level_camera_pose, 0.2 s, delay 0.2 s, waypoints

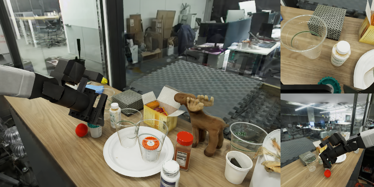R -162 367 517, 37 67 64, 87 -1 -49, 67. Camera 426, 0 45 89, 100 0 0
R460592379537567564587499451067

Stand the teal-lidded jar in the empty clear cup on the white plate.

R460592379537567564587500450058
